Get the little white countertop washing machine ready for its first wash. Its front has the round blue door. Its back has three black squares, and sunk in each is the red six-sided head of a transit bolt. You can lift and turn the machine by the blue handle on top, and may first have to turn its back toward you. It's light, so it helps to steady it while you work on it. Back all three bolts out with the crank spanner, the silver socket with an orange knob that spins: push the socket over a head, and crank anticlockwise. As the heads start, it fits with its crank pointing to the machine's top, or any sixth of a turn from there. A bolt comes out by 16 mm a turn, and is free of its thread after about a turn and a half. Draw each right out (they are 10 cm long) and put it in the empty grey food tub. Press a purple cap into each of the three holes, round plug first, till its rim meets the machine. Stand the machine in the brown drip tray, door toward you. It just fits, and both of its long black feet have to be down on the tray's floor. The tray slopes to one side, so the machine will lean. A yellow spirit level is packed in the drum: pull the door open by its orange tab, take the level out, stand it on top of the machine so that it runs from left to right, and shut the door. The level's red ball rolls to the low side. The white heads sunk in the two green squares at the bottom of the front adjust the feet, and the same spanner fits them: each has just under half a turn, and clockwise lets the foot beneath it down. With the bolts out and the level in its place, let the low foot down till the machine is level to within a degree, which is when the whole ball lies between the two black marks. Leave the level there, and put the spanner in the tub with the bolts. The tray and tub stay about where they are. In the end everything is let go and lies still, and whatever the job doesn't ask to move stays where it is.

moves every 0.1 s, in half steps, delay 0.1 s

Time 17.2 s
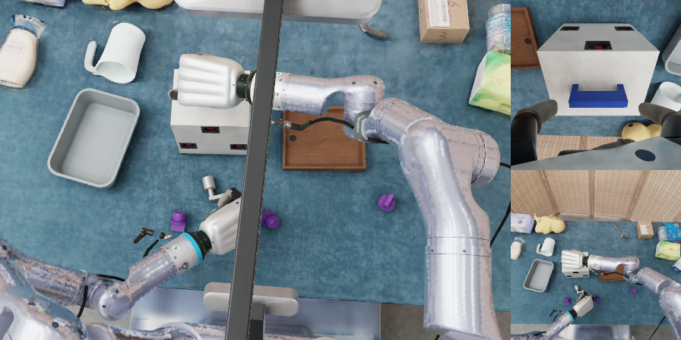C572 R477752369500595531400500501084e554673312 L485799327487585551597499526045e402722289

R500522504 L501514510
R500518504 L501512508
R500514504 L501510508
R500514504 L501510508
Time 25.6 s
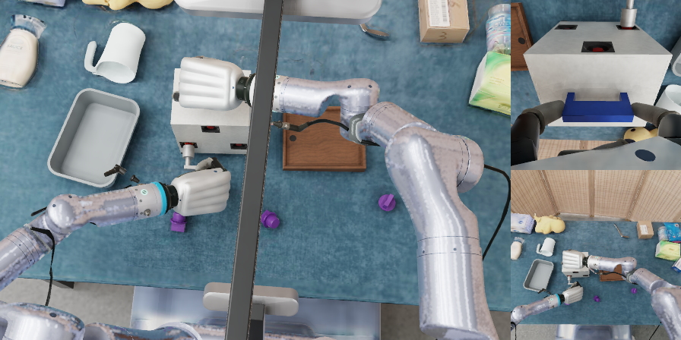C572 R477758370501595531400500501068e552678313 L472792340489586550599515497019e392720272

L484460497501500492490
L474468498499500492490
L468474498499500492490
L464486498499500492490
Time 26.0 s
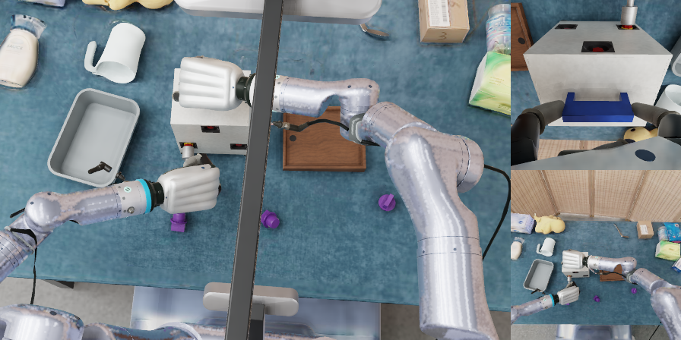C572 R477758370500595531400500501068e552678313 L467785340494586551599510496019e389719268

L460496499499500492490
L460508501499498492490
L464516500499498492490
L472526500497500492490
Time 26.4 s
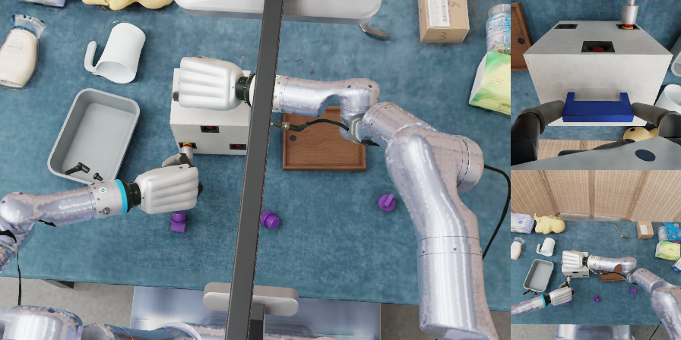C572 R477758370500595531400500501068e552678313 L459786340498586552600505496019e390720264

L478534499497500492490
L492538501499498492490
L502538500499498492490
L508530499497498492490
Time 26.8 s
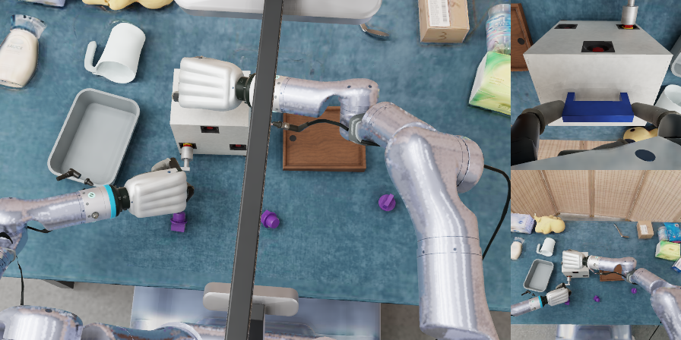C572 R477758370500595531400500501068e552678313 L456794340502586552600500496019e394724264

L510520499498500494490
L504508476
L501502452
L526502464
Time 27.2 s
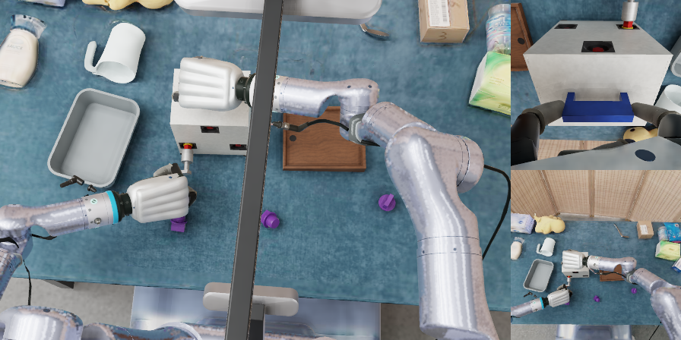C572 R477758370500595531400500501068e552678313 L457796335504586551600497496019e396727263

L547500491
L569496505
L571498507
L561498508
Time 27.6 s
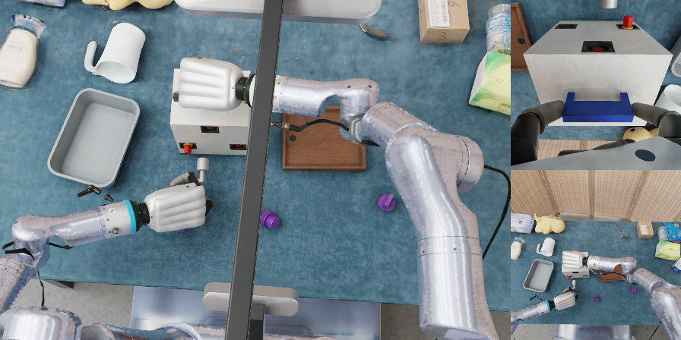C572 R477758370500595531400500501068e552678313 L468797334504586550600498497019e398728261

L551498507
L542498505
L538496503
L532498504
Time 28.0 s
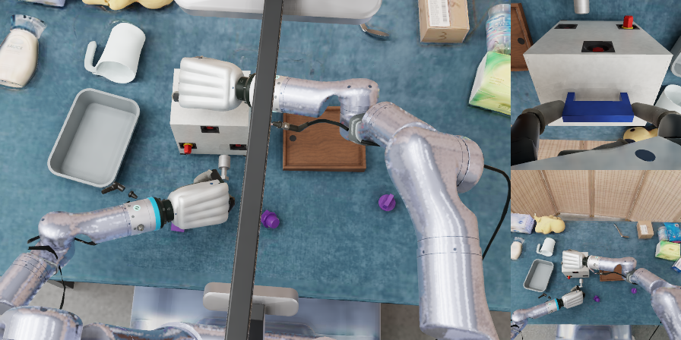C572 R477758370500595531400500501068e552678313 L477797336504586550600498497019e400730263

L526498502
L516498501e495494512
L510498505e493492516
L507498510
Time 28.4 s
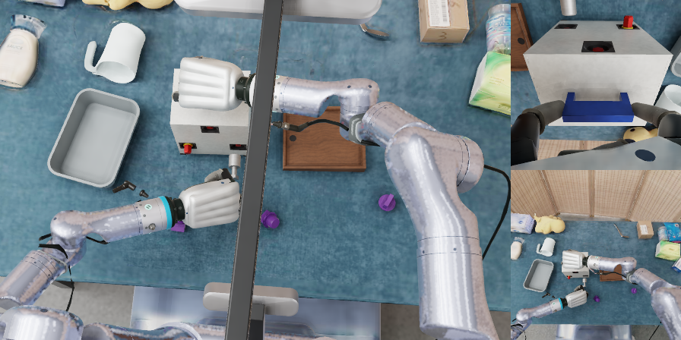C572 R477758370500595531400500501068e552678313 L481796336504586551600497496019e401730265

L507500512
L507500512
L507498514
L507498510
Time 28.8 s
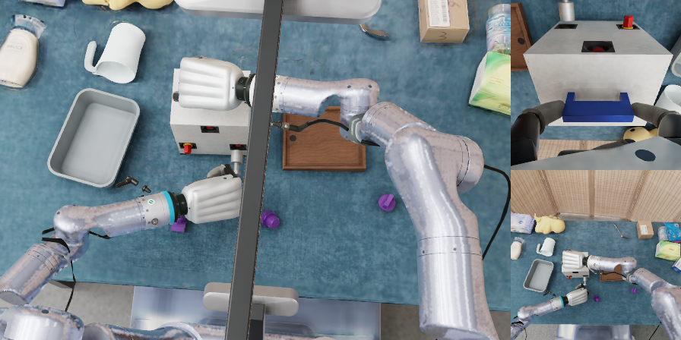C572 R477758370500595531400500501068e552678313 L481796339504586551600498496019e401730268

L504498504
hold
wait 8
L498500504
L497498510502502502490
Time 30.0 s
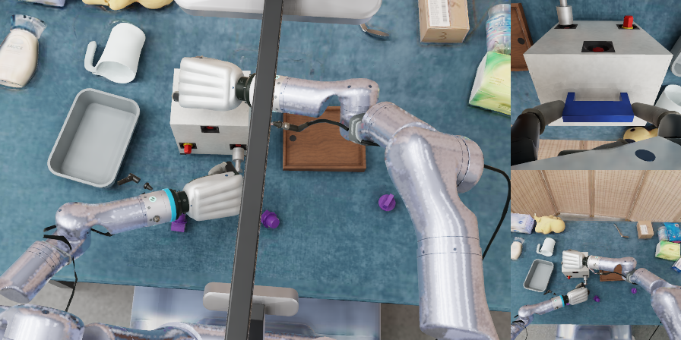C572 R477758370500595531400500501068e552678313 L482796339504586551600497496019e402730269

L495500514
L495502514
L495502512
L499500510
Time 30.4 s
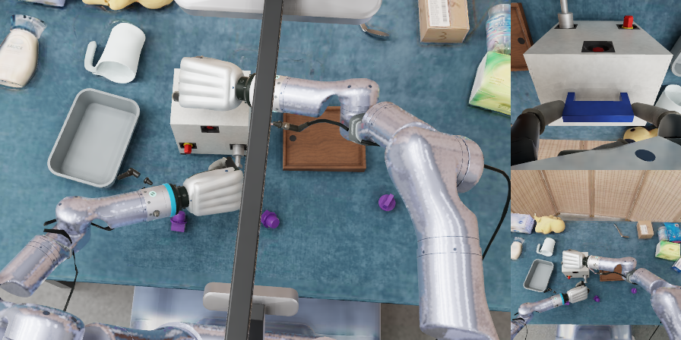C572 R477758370500595531400500501068e552678313 L482796342504586551600498495019e402730271

L499500512
L499502512
L498502506
hold
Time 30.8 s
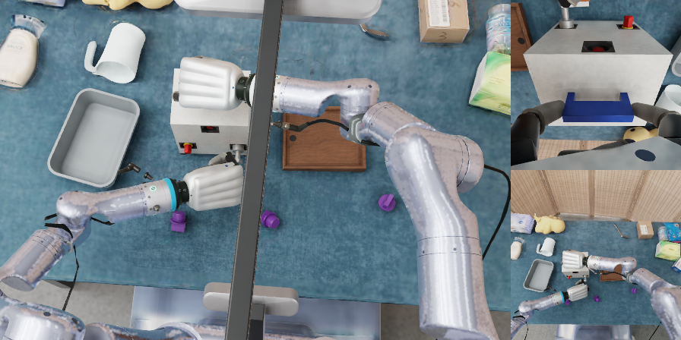C572 R477758370500595531400500501068e552678313 L482796344504586551600498495019e403730273

hold
hold
L504508500
L508516499500498498490
L520520497
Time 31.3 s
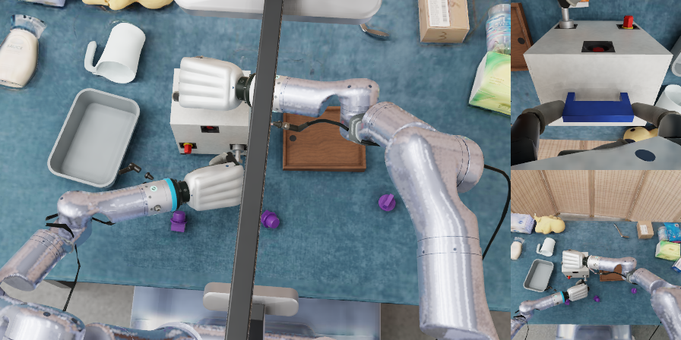C572 R477758370500595531400500501068e552678313 L483797344504585552600498496019e404731273

L530524494500500496490
L536516494500500496490
L542504493498500494490
L540492493e505500512
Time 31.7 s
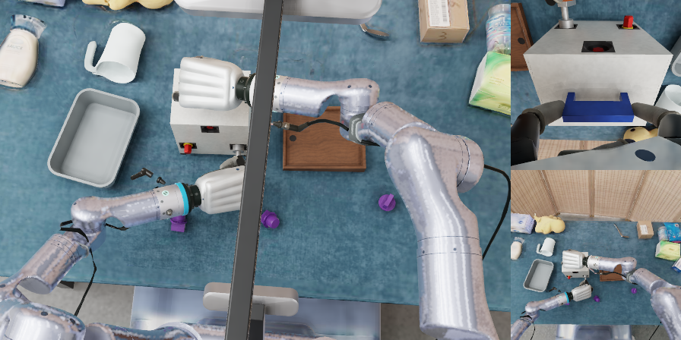C572 R477758370500595531400500501068e552678313 L489800343507585552600495496019e408734273

L538482493500502496490e497494514
L530472494500500496490
L522468497500500496490
L510462497502502496490
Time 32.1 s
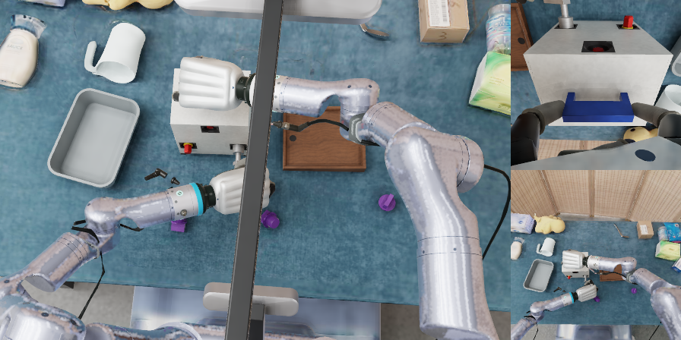C572 R477758370500595531400500501068e552678313 L496795343509585551600491497019e408733274

L502460496502502496490
L490460497
L482462495500500496490e466476500
L472470496500500496490
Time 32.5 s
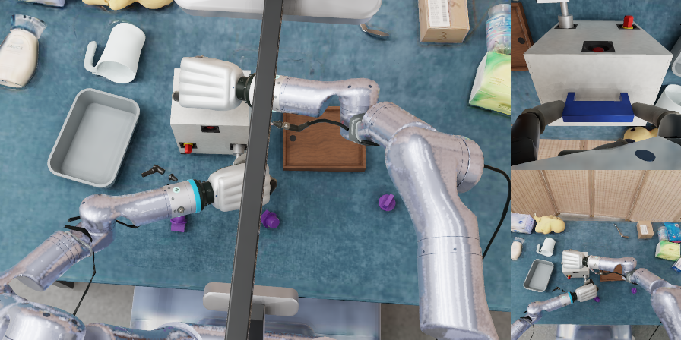C572 R477758370501595531400500501068e552678313 L494787342512585551599489496019e403730274

L466478496500500494490
L462488497
L458496497500500496490
L458508499500500496490
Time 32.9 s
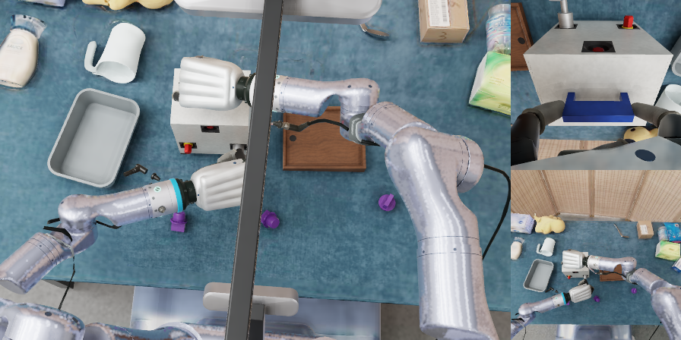C572 R477758370500595531400500501068e552678313 L487785341515585551599485496019e400728272

L460518499500500496490
L468528498500500496490
L476534498500498494490
L486538497
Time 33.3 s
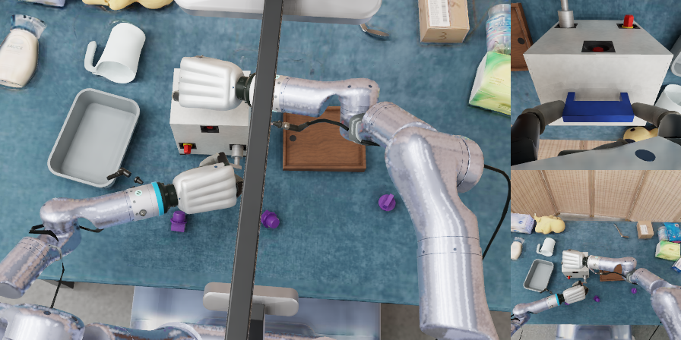C572 R477758370500595531400500501068e552678313 L481789341518584552598482495019e401730270

L494542498498498496490
L506542498498498496490
L516540497498498496490
L524532496498500496490e529512520
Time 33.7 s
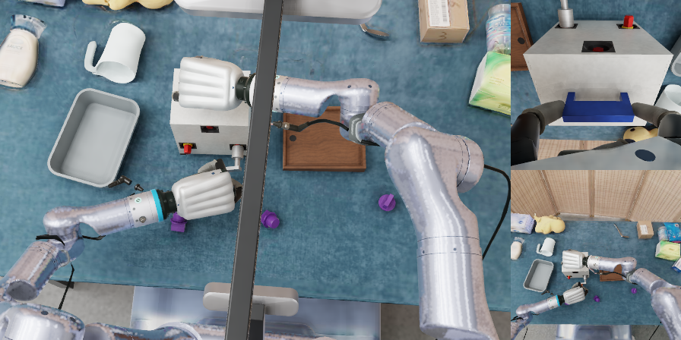C572 R477758370500595531400500501068e552678313 L482797340520583552598479496019e407733271

L532526496498500496490e525510520
L538514493498500496490
L542506491498500496490
L540492493500500496490
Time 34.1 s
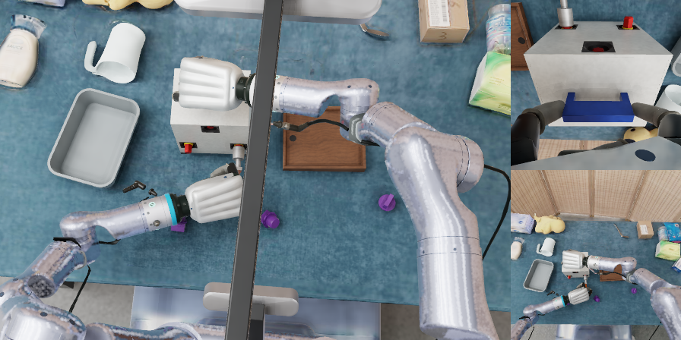C572 R477758370501595531400500501068e552678313 L489800340522583551597476497019e411735273

L540482493500500496490
L532472494500500494490
L524466494e482490503
L510462497502502496490e472484504
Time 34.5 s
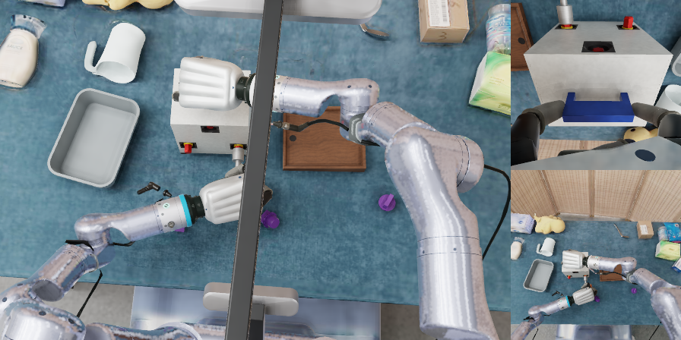C572 R477758370501595531400500501068e552678313 L496795339525582551596473497019e411735272

L500462498500502496490
L490462501
L482462499500500496490
L470472500502500494490
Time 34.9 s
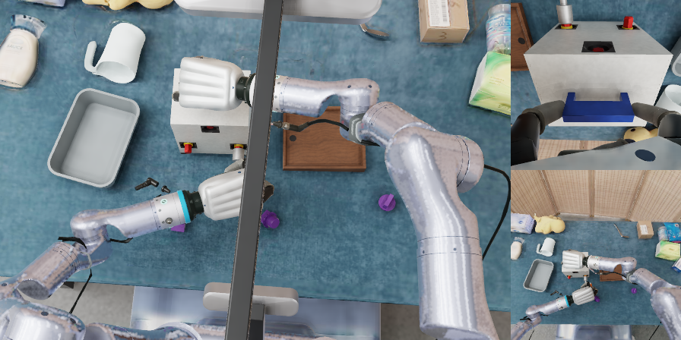C572 R477758370501595531400500501068e552678313 L494787339527582551595470497019e406733272

L464480500
L470490500e480486503
L476494502500500498490
L488498475
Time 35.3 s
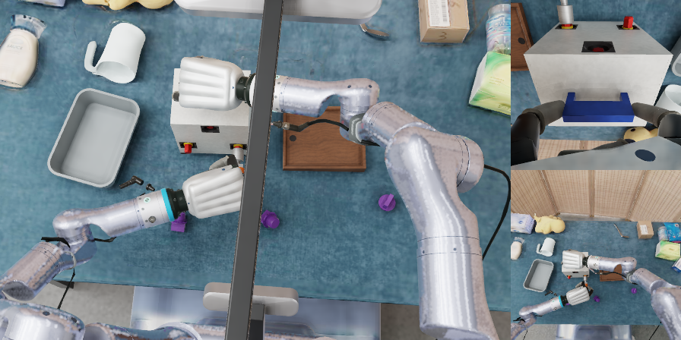C572 R477758370500595531400500501068e552678313 L488785339529581551595468496019e402730270

L495498452
L487478463
L473458490
L460438509
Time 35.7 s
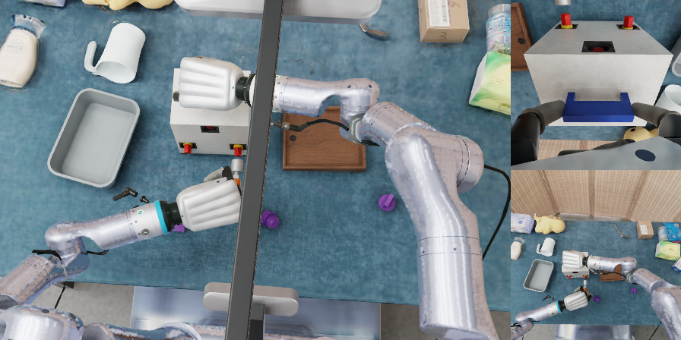C572 R477758370500595531400500501068e552678313 L486780333530581551594467496019e397727266

L453426515
L453426517
L457432515
L473460514
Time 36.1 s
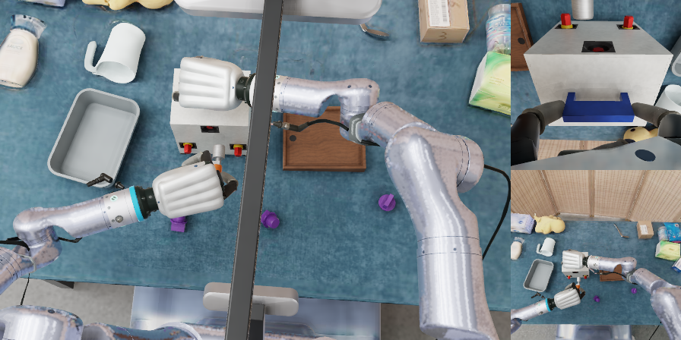C572 R477758370500595531400500501068e552678313 L478765335530581551594467496019e389719266

L487486513
L495496512
L495496512
L497496512
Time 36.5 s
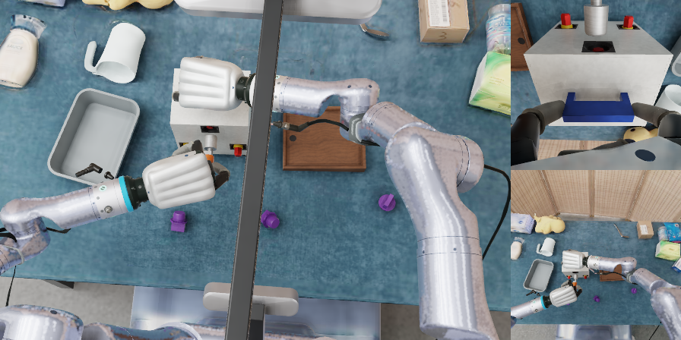C572 R477758370500595531400500501068e552678313 L476763338530581551594467496019e387716267

L497496508
L496498504
hold
hold
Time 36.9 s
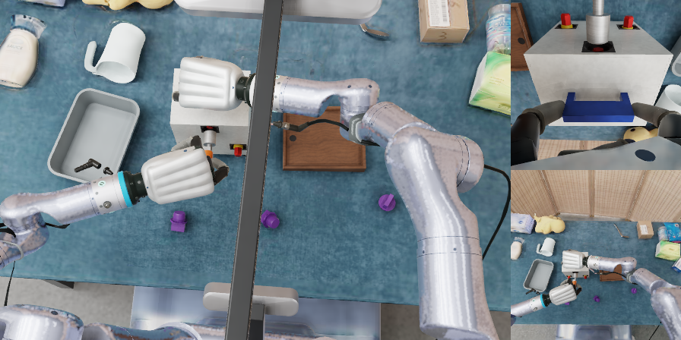C572 R477758370500595531400500501068e552678313 L476763339530581551594467496019e387715268

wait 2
L500500504500500504490
L503500508503500508490
L503500512502500506490
L503500514
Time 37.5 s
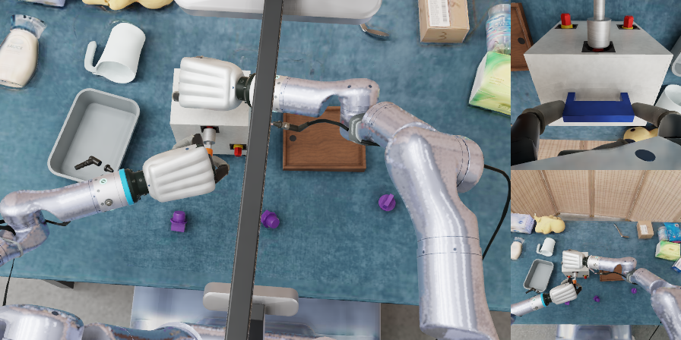C572 R477758370500595531400500501068e552678313 L476762341527581552595470496019e387715269

L499500514
L499500514
L501500514
L501500514
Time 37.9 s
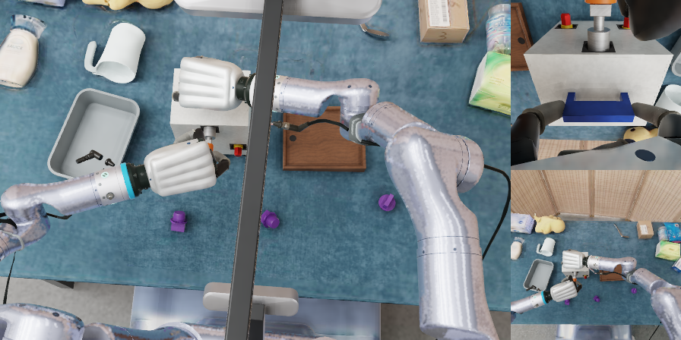C572 R477758370500595531400500501068e552678313 L476763343527581552596471496019e387715271

L503498508
hold
hold
hold
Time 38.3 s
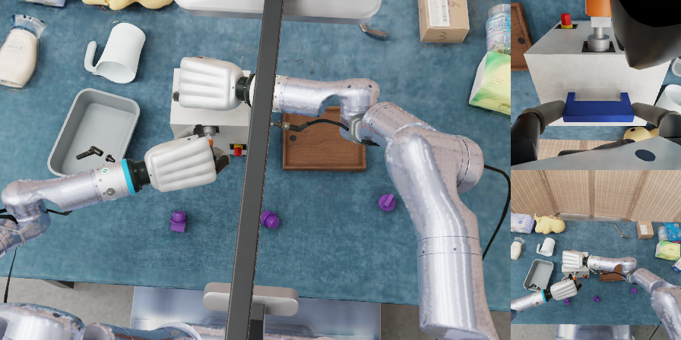C572 R477758370500595531400500501068e552678313 L476763344527581552596471496019e387715272

hold
L492500501
L484500499
L472506500
L464514498500500502490
L466526498
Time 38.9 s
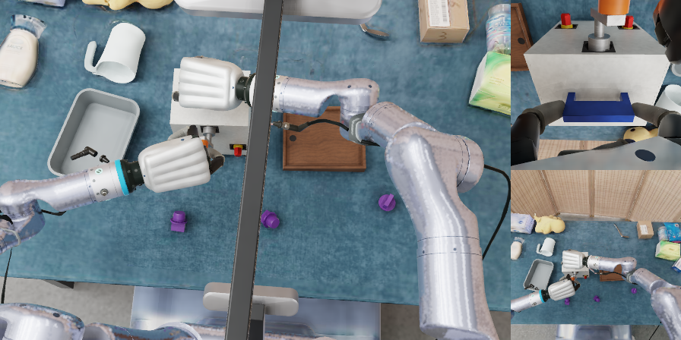C572 R477758370500595531400500501068e552678313 L472764344527581552596471496019e387715272

L472534498
L484540497500500504490
L494544496
L506544496
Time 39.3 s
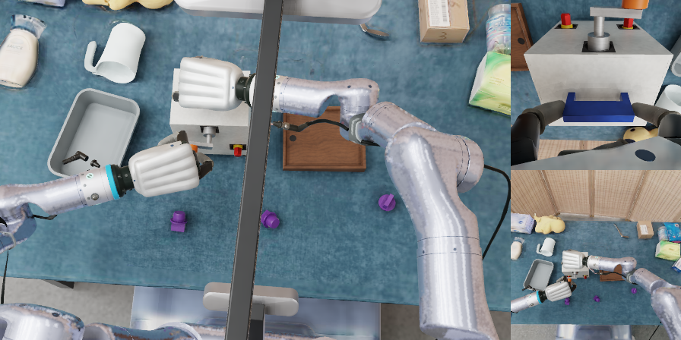C572 R477758370500595531400500501068e552678313 L468770344526581552596472495019e389717272

L516542495
L526534494
L532526492
L538516493498500502490
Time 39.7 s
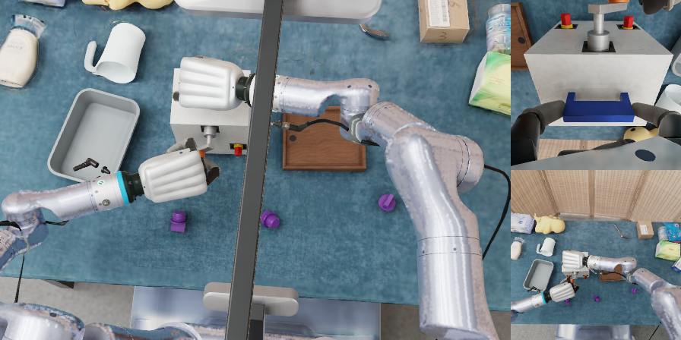C572 R477758371501595531400500501068e552678313 L473777343525581552596473496019e392721272

L542508493
L542494493
L540486493
L532476494
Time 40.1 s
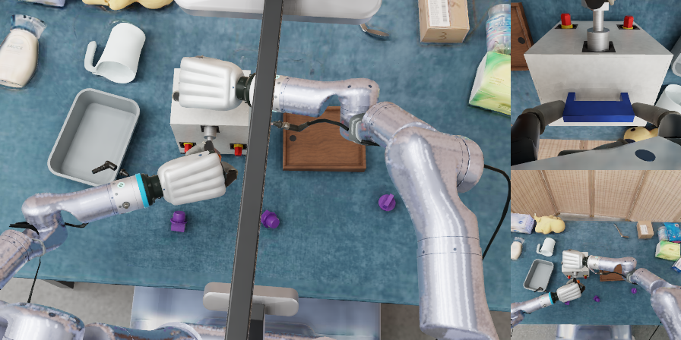C572 R477758371501595531400500501068e552678313 L480776342525582552596474496019e393722273

L526470494500500502490
L514466493
L508462493
L496462494
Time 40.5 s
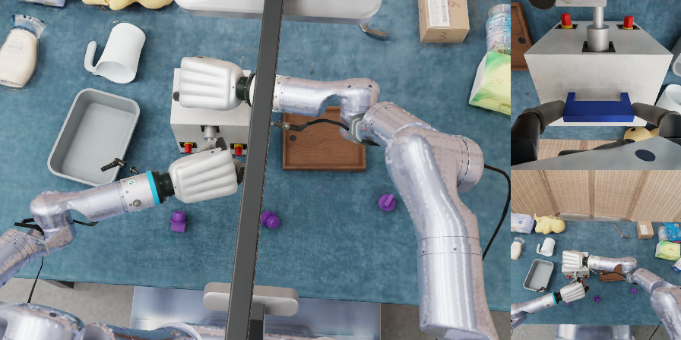C572 R477758371501595531400500501068e552678313 L484770342524582552597474497019e391719272

L488462495502502502490
L478466495
L470470496
L464480494
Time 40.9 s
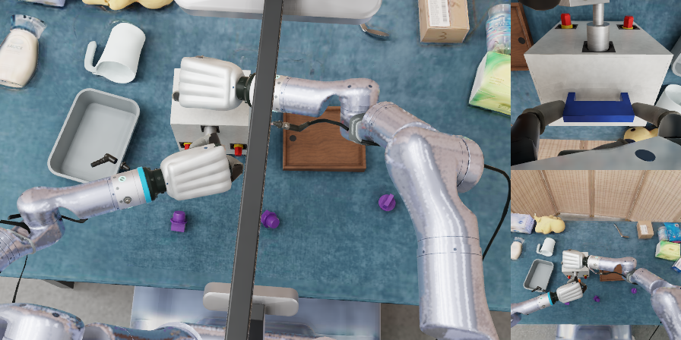C572 R477758370500595531400500501068e552678313 L480763341523582552597475496019e387715271

L462490497e489490479
L462502497500500502490
L460512497
L464524498
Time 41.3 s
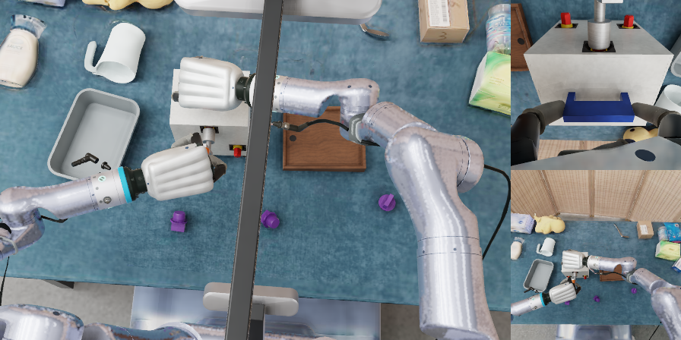C572 R477758370500595531400500501068e552678313 L472763340523582552597475496019e386713268

L470532498
L482538497
L488544497498500504490
L498546494
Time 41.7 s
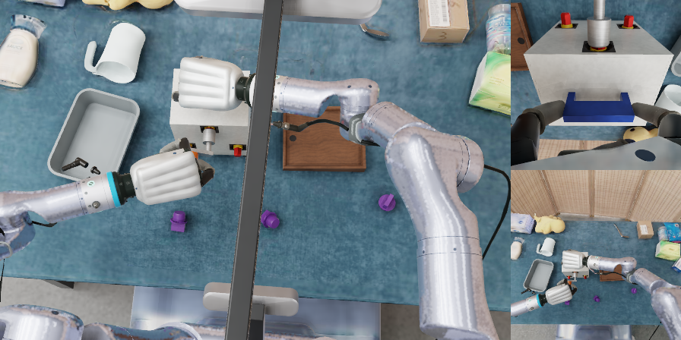C572 R477758370500595531400500501068e552678313 L468769340523582552597476496019e387715268

L510542495
L522538495
L530532496
L536522496
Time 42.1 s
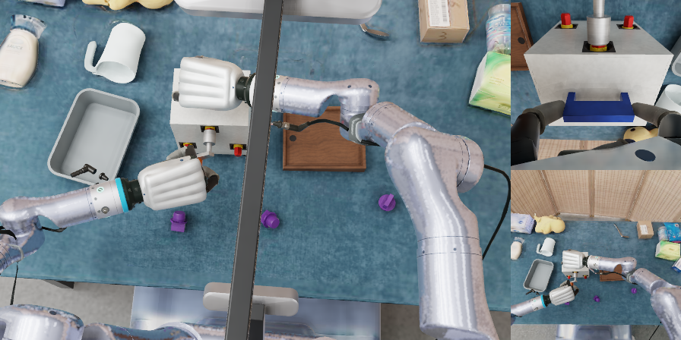C572 R477758370500595531400500501068e552678313 L472777340522583552597477496019e390719268

L540512495
L540500495500500502490
L540492495
L536480496
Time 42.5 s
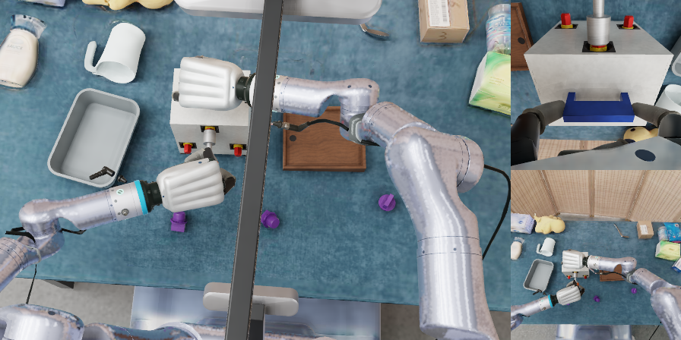C572 R477758370500595531400500501068e552678313 L479777339521583552597478496019e392721270

L532472496
L520468497500502504490
L512466497
L502462496e486484497
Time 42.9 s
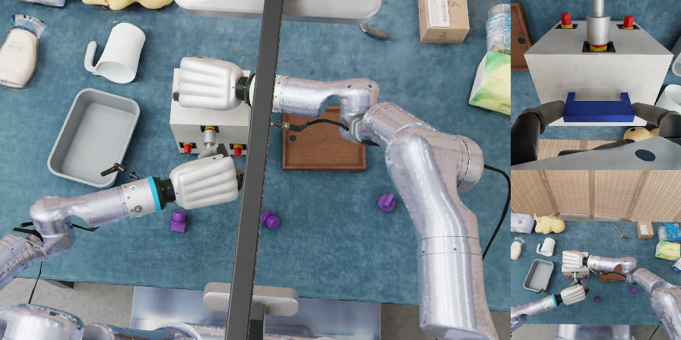C572 R477758370500595531400500501068e552678313 L484771339520583552598479497019e390719270

L494460496e484482493
L482464499
L474468500
L468476500
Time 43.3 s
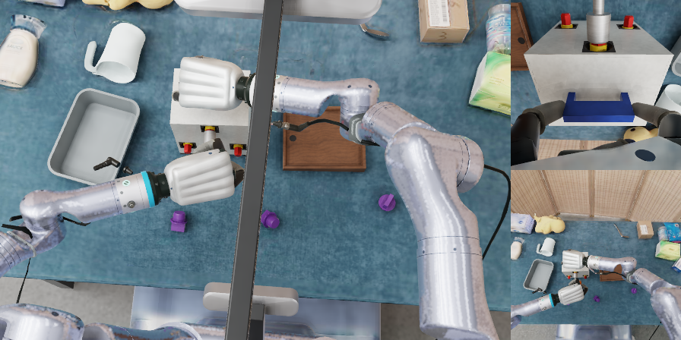C572 R477758371500595531400500501068e552678313 L481764339520583551598479496019e387715270

L462484501502500502490
L460498501
L458508503
L460520503
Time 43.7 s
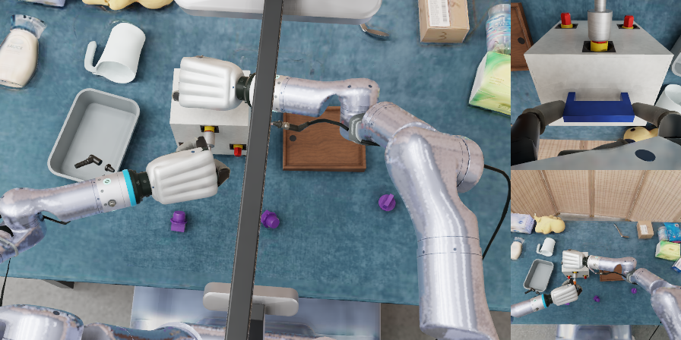C572 R477758370500595531400500501068e552678313 L474762339520583552598479495019e385712267

L462528503500498504490
L474538504
L484544505
L492528503
